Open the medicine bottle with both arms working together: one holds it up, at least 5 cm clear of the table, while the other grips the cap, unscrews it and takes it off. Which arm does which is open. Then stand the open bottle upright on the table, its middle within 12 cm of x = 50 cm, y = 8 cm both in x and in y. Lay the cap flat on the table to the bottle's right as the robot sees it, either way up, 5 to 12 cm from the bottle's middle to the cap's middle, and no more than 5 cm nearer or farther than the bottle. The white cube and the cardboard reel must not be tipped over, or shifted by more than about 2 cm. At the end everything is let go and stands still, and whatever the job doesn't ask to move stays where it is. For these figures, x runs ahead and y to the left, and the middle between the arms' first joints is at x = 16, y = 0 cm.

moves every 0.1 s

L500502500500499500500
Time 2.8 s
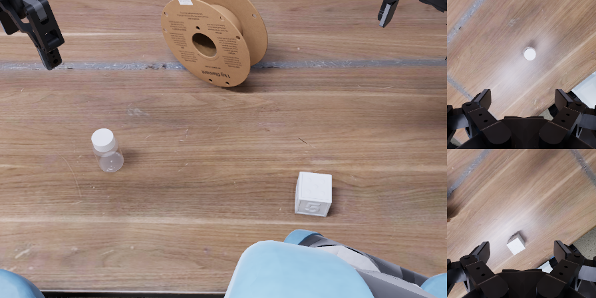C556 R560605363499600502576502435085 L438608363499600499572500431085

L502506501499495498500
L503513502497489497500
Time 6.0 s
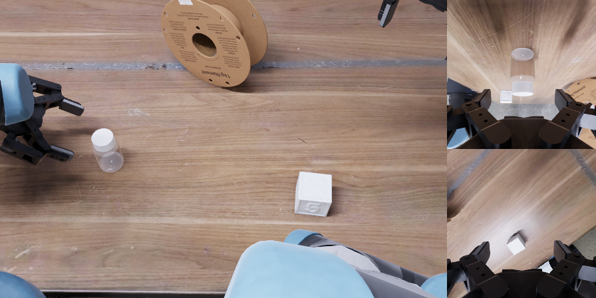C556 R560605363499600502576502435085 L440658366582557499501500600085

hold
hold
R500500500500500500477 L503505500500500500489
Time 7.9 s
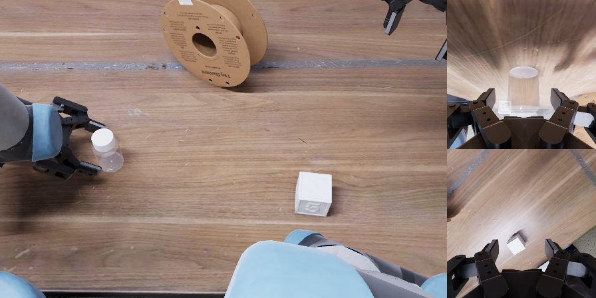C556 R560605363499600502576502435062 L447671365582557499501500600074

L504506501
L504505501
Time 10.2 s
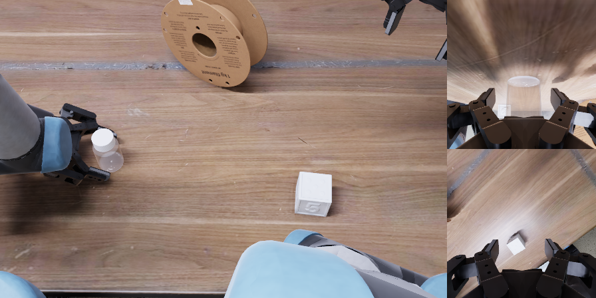C556 R560605363499600502576502435062 L450675365582557499501500600074

L500499500500500500460
hold
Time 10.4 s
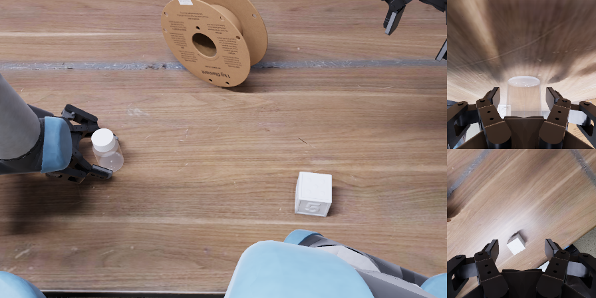C556 R560605363499600502576502435062 L450675365582557499501500600054

L500499501500500500460
L500499501500500500460
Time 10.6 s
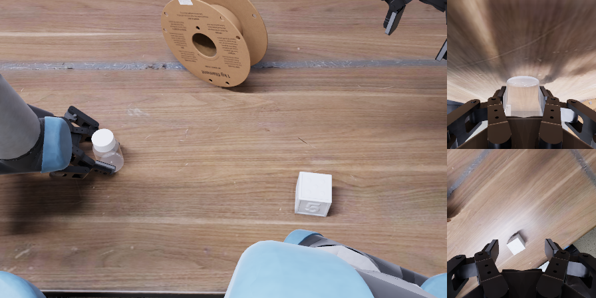C556 R560605363499600502576502435062 L450675365582557499501500600042

L500500501500500500460
L500500501500500500460
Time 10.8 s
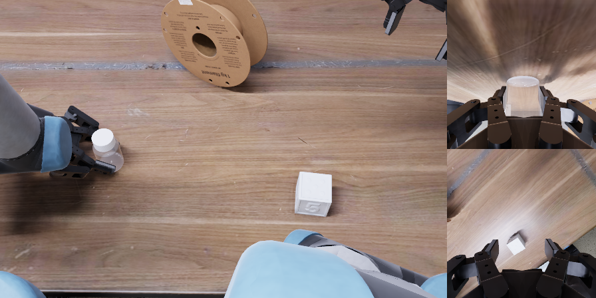C556 R560605363499600502576502435062 L450675366582557499501500600042

L500500500500500500460
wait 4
L506492500500499500490
L512483500500497500490
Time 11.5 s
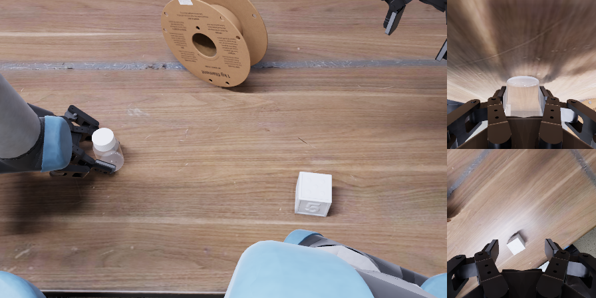C556 R560605363499600502576502435062 L450674366582557499501500600042

L518483500500496500490
L522486500500496500490
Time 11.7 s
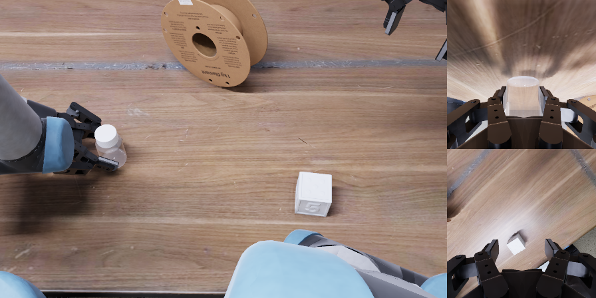C556 R560605363499600502576502435062 L452672366582557500500500600042

L524491500500496500490
L524495500500496500490
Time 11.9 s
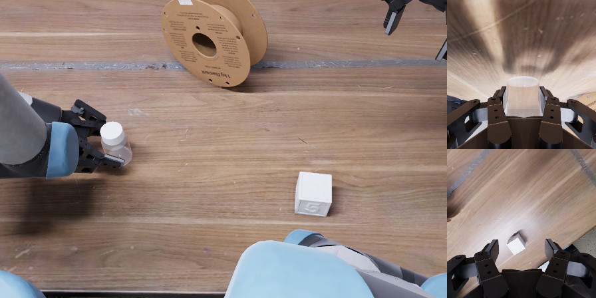C556 R560605363499600502576502435062 L455671366582558502498500600042

L525498499500496500490
L525500499500495500490
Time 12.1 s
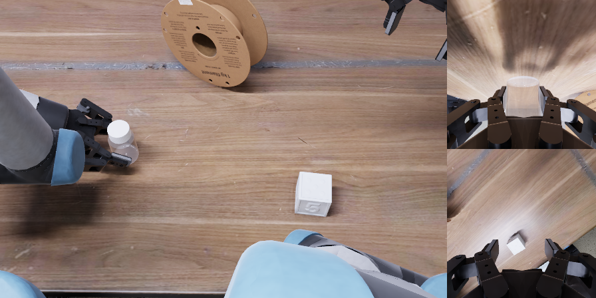C556 R560605363499600502576502435062 L458670366582557503496500600042

L522501498500496500490
L522501498500496500490
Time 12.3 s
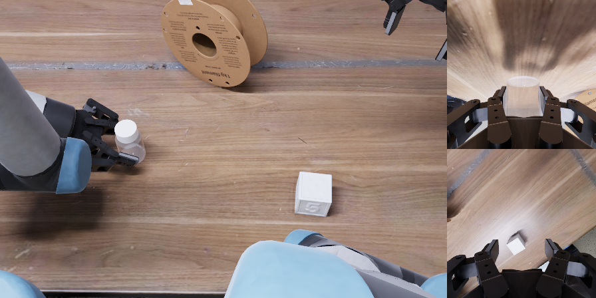C556 R560605363499600502576502435062 L461670367582557505494500600042

L521500498499496500490
L521500498499496500490
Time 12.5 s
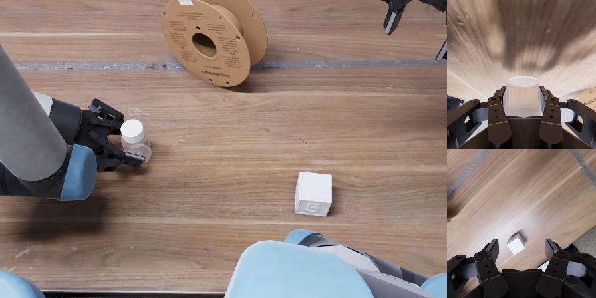C556 R560605363499600502576502435062 L463670367582557506493499600042

L519500499499496500490
L518500499499496500490
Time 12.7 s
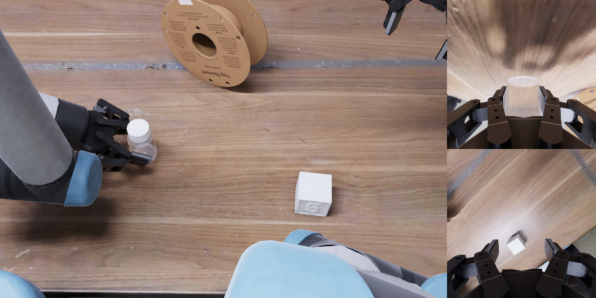C556 R560605363499600502576502435062 L466669367582557507491500600042

L516500499499497500490
L515500498500497500490
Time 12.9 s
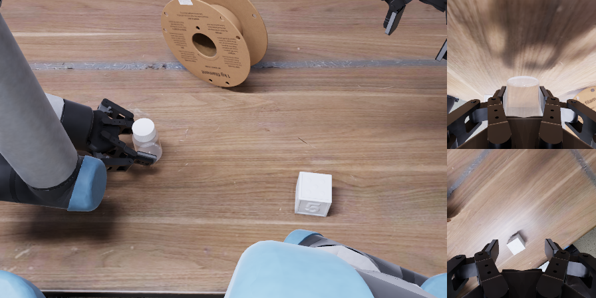C556 R560605363499600502576502435062 L468669367582557509490500599042

L513501498
L512501498500497501490
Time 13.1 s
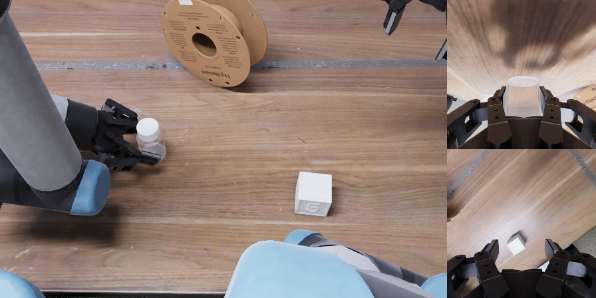C556 R560605363499600502576502435062 L470669367582557510489500599042

L510501498
L509501499
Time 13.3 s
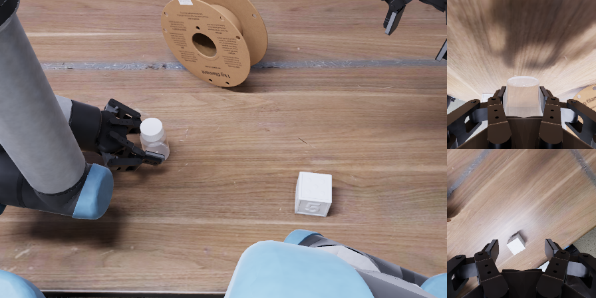C556 R560605363499600502576502435062 L471669367581557510488499599042

L507502499
L512497499499497500490
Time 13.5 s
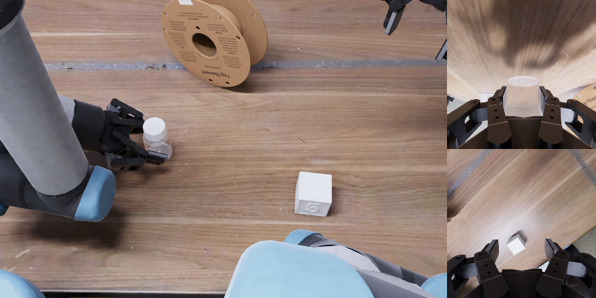C556 R560605363499600502576502435062 L472668367581557511487499599042

L517492499499496500490
L515493499499496500490
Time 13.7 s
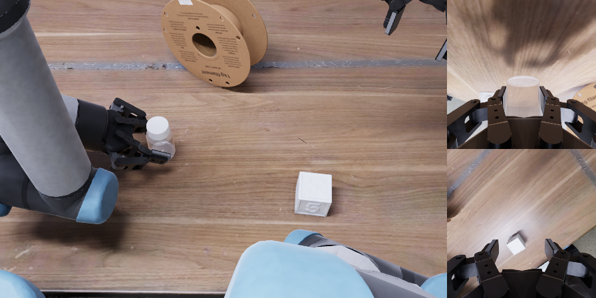C556 R560605363499600502576502435062 L474668367581557512486500599042

L511495499499497500490
L506497499
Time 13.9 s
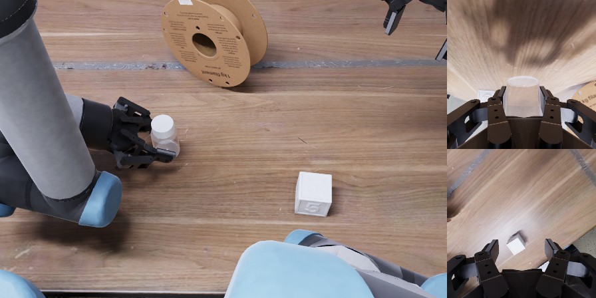C556 R560605363499600502576502435062 L476667367581557513484500599042

L503499499
hold
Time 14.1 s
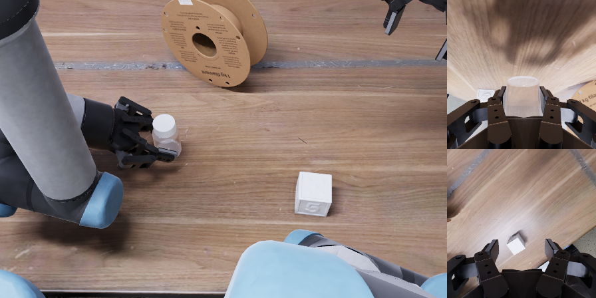C556 R560605363499600502576502435062 L476666367581557513484500599042

hold
hold
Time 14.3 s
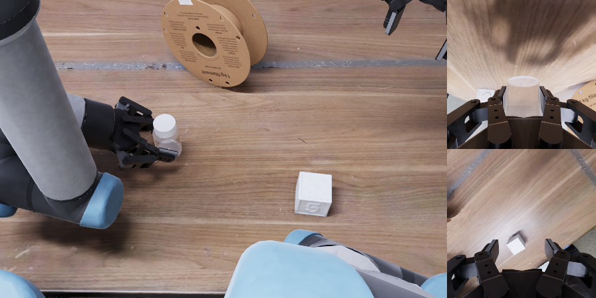C556 R560605363499600502576502435062 L476666367581557513484500599042

hold
hold
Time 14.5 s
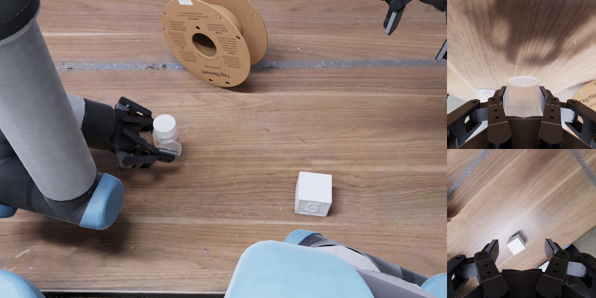C556 R560605363499600502576502435062 L476666367581557513484500599042

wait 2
R498501501
R493504506500501500500
R485508512500503500500
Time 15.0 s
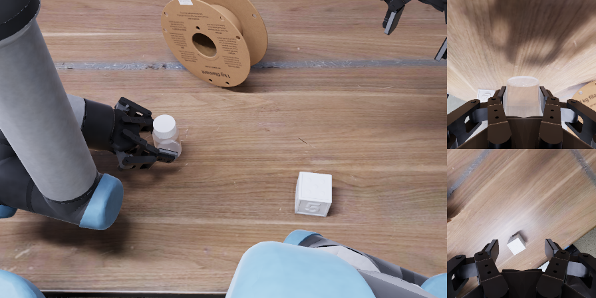C556 R559605363499600502576502435062 L476667367581557513484500599042

R474513519499505500500
R461520525499506500500
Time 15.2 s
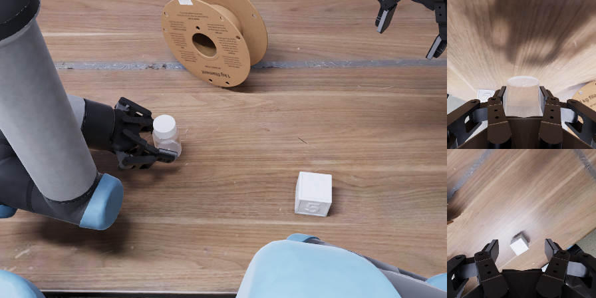C556 R557606366499600502575502434062 L476667367581557513484500599042

R447526530499508500500
R433532533499509500500
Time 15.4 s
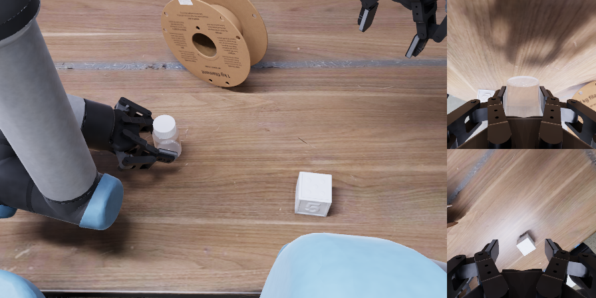C556 R551609369499600501573502431062 L476667367581557513484500599042

R419538532499511500500
R407543528499512500500
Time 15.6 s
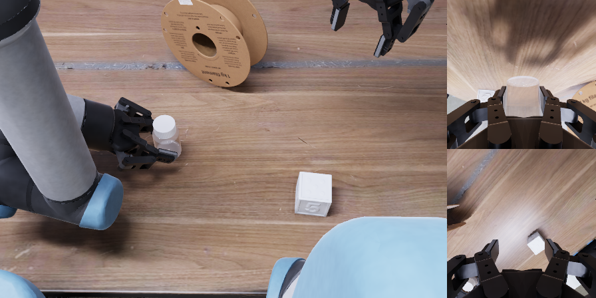C556 R542613373499600501570502428062 L476667367581557513484500599042

R396548521499512500500
R388552513499513499500
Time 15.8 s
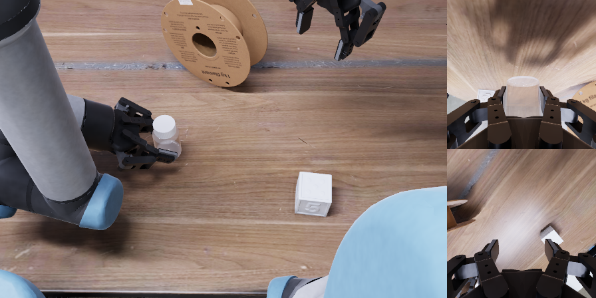C556 R530618377499600501566502425062 L476667366581557513484500599042

R383555503499513499500
R409543498499510499500
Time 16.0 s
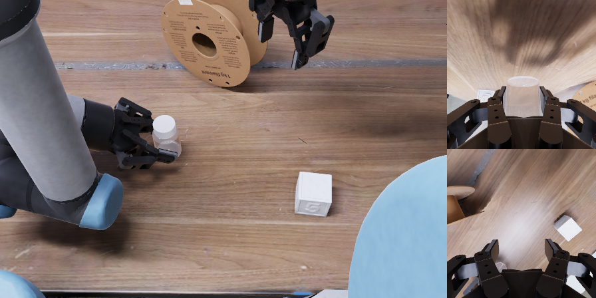C556 R517624378499600501562501421062 L476667366581557513484500599042

R409544490499509499500
R411544482499509499500
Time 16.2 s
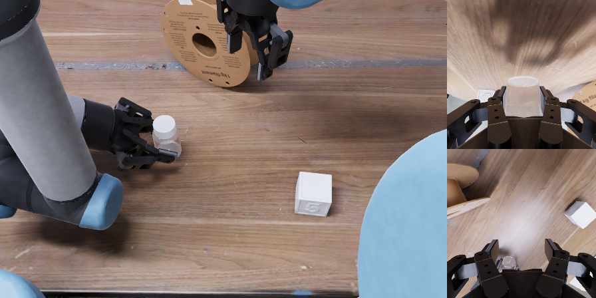C556 R506630377499600500558501419062 L476667366581557513484500599042

R409546476499509499500
R411546470500509499500
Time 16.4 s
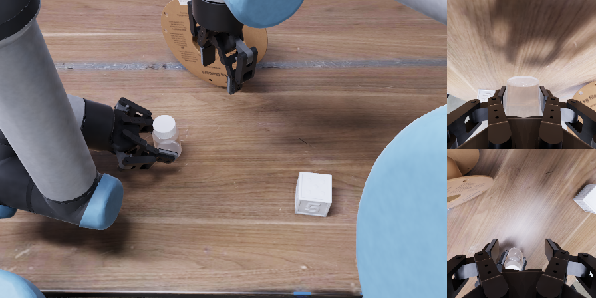C556 R495635375500600500555500417062 L476667366581557513484500599042

R419543468500508499500
R433536470500507500500
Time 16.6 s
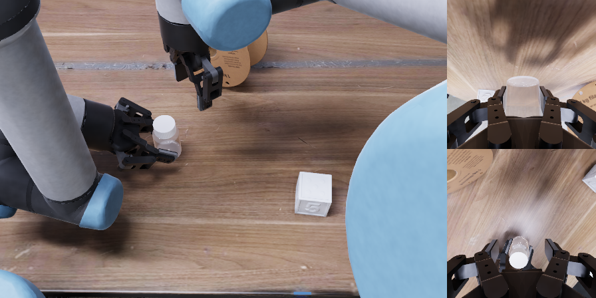C556 R485640371500600500552500415062 L476667366581557513484500599042

R451528476500505500500
R469519483500503500500
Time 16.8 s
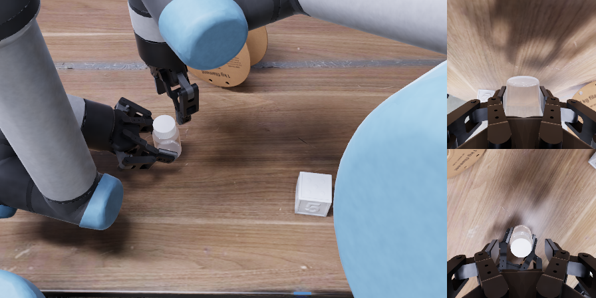C556 R478643368500600500550500414062 L476667367581557513484500599042

R482512489
R491507494
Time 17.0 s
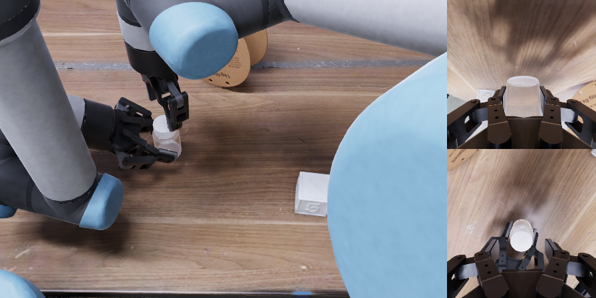C556 R476645367500600500550500413062 L476667367581557513484500599042

R495504496
R498503498
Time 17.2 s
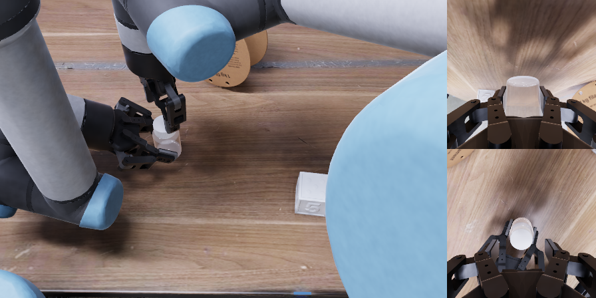C556 R475645366500600500549500413062 L476667367581557513484500599042

R499502499
hold
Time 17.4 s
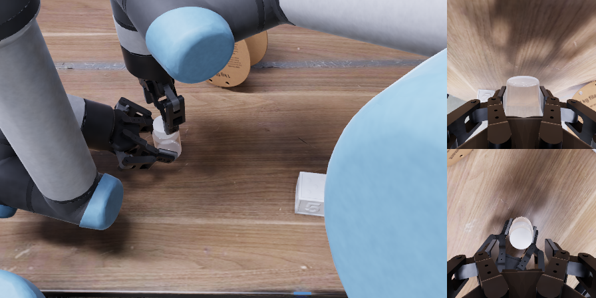C556 R475645366500600500549500413062 L476667367581557513484500599042

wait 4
L499495499
L499490499
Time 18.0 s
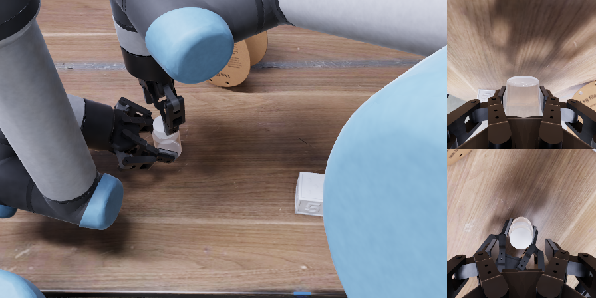C556 R475646366500600500549500413062 L476666367581557513484500599042

L499483498
L499477497
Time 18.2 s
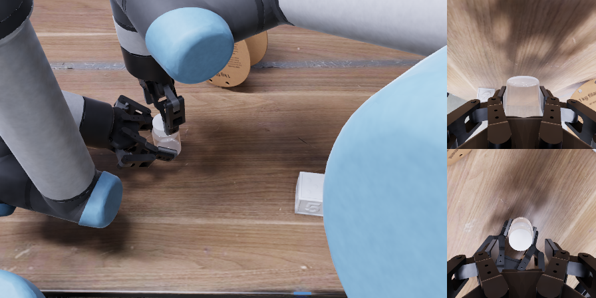C556 R475646366500600500550500413062 L476665367581557513484500599042

L499477497
L499478497
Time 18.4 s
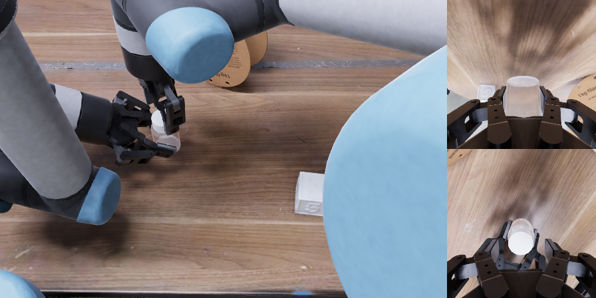C556 R475646366500600500550500413062 L476662366581557513484500599042

L499484498
L499490498
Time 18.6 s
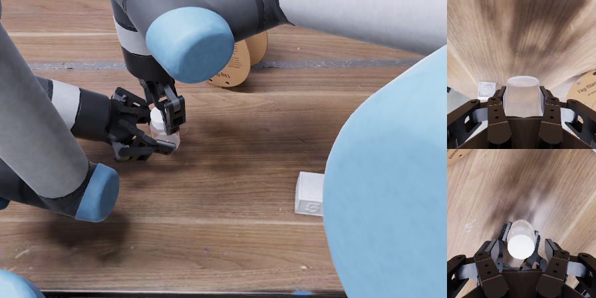C556 R475646366500600500549500413062 L476660366581557513484500599042

L499494498
L499497498
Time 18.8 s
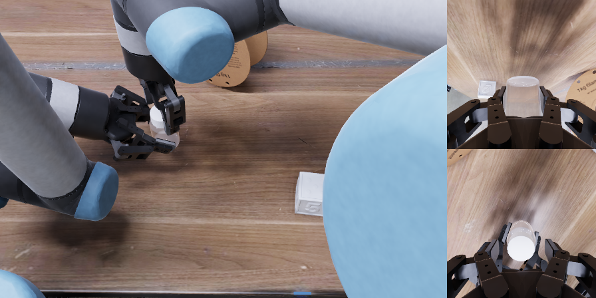C556 R475646366500600500549500413062 L476659366581557513484500599042

L499498499
hold
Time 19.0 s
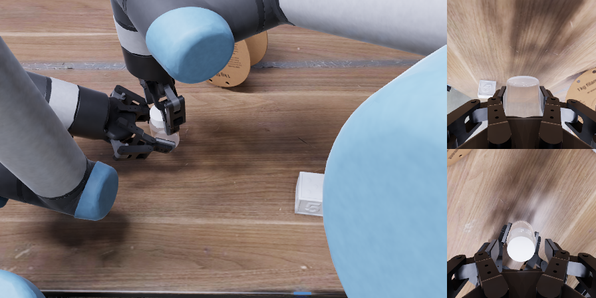C556 R475646366500600500549500413062 L476659366581557513484500599042

hold
hold
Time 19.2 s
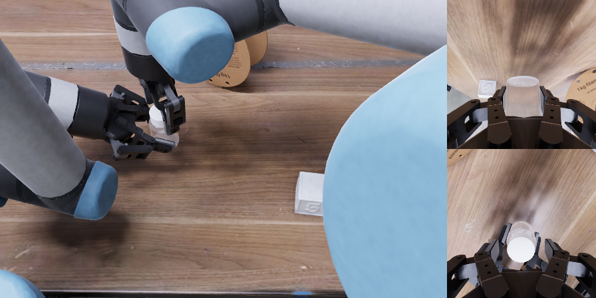C556 R475646366500600500549500413062 L476659366581557513484500599042

hold
hold
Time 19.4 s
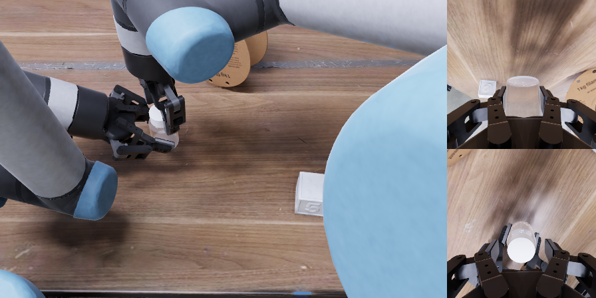C556 R475646366500600500549500413062 L476658366581557513484500599042

hold
hold
R500500500500500500460
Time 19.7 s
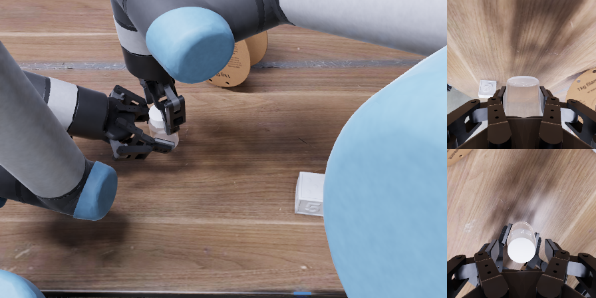C556 R475646366500600500549500413062 L476658366581557513484500599042

R500500500500500500460
R500500500500500500460
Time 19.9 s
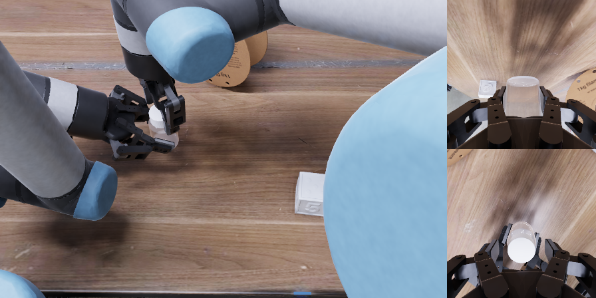C556 R475646366500600500549500413056 L476658366581557513484500599042

hold
R500500500500500500460
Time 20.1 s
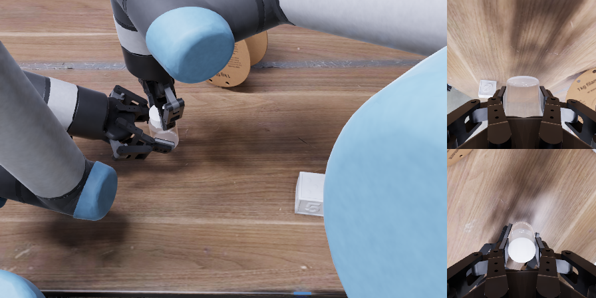C556 R475646366500600500549500413034 L476658366581557513484500599042

R500500500500500500466
R500500499500500500466
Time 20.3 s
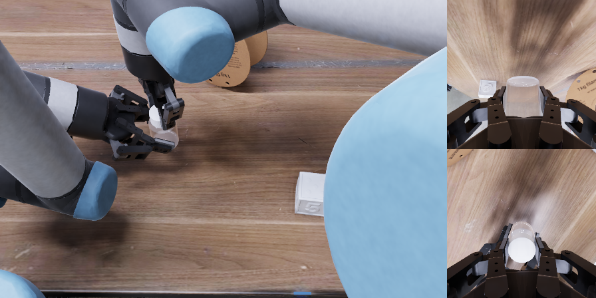C556 R475646366500600500549500413034 L476658366581557513484500599042

R500500499500500500466
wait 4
R500500500500485500490
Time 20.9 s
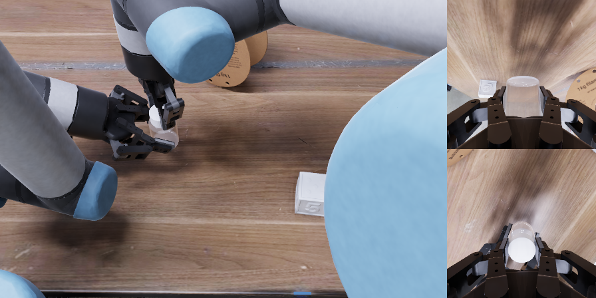C556 R475645366500600500550500413034 L476658366581557513484500599042

R500500500500469500490
R500500500500447500490
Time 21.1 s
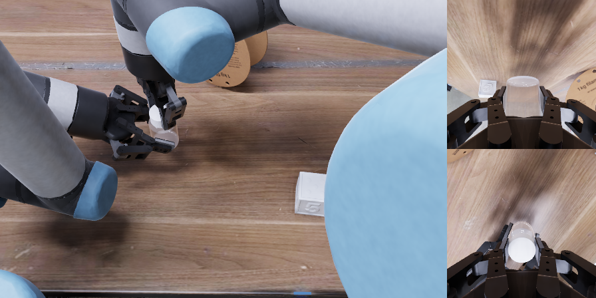C556 R475645366500600500558500419034 L476658366581557513484500599042

R499500500500429500490
R499499500500416500490
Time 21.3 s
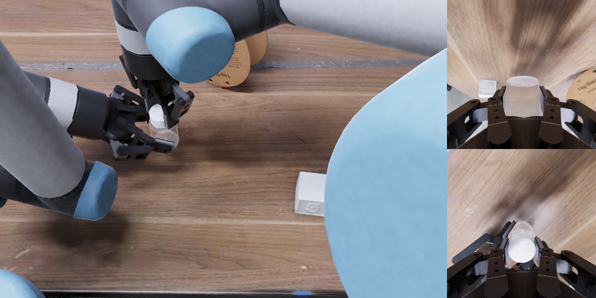C556 R475645366500600500578500437034 L476658366581557513484500599042

R499499500500409500490
R499499500500405499490
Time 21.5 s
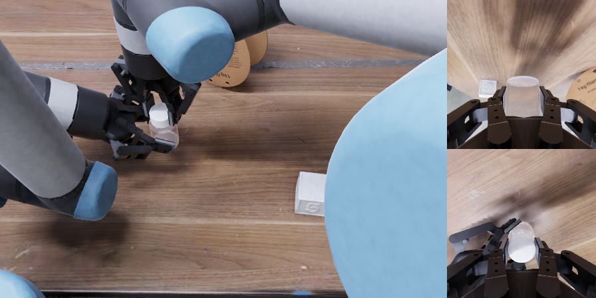C556 R475645366500600501595500468034 L476658366581557513484500599042

R499499500500401499490
R499498499500398499490
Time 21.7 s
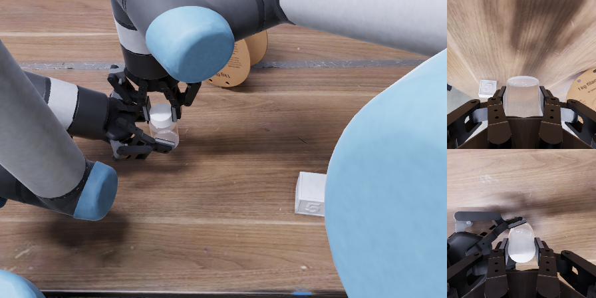C556 R474645366500600501600500502034 L476658366581557513484500599042

R499498499500395499490
R499497499499407499490
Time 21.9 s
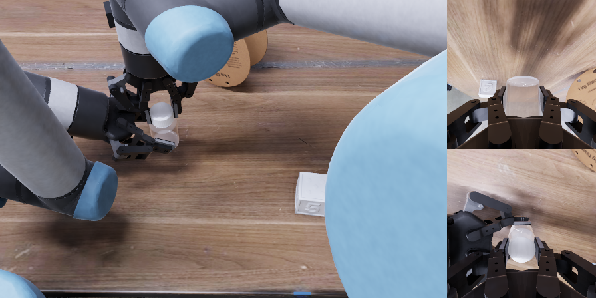C556 R474645366500600501593500537034 L476658366581557513484500599042

R499495499499419499490
R500491499499431499490
